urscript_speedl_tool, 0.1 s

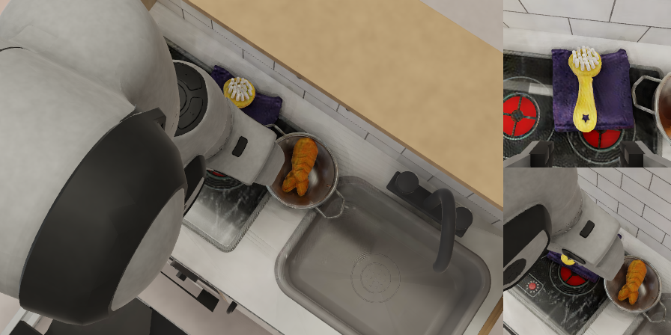R -55 974 241, 6 99 12, 88 0 -47, 48. Camera 1107, 0 98 21, 100 0 0

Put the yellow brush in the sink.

speedl(in_tool([0.012, -0.001, 0.048, 0.00, 0.00, 0.00]), a=5)
rq_move(98)
